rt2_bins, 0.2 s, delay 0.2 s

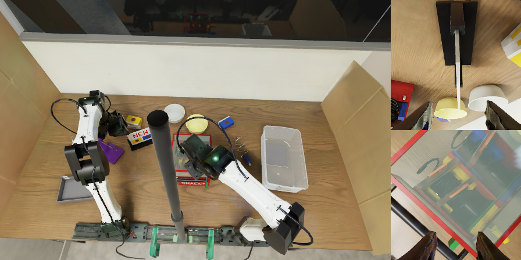R 224 -42 239, 36 20 -91, 69 -72 12, 34. L 420 289 159, 19 -38 -90, 90 43 1, 44. Camera -112 -36 1008, 54 0 -84, 3 -100 2

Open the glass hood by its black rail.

0 113 125 118 105 114 162 159 128 128 128 128 128 128 131
